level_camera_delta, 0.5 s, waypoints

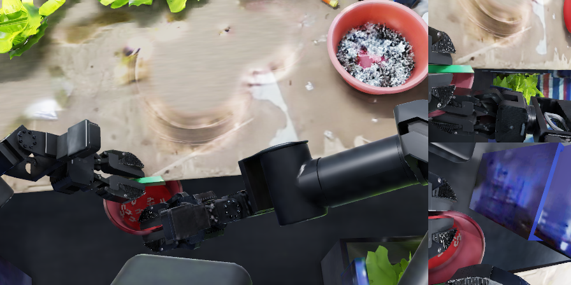R -122 1162 300, -73 68 -1, -25 -26 93, 10. L -137 1095 376, 72 70 5, 9 -2 -100, 12. Camera 1115, 0 93 38, 100 0 0

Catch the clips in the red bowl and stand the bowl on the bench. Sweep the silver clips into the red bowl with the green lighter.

R500500500500500500490 L487477544501501500495
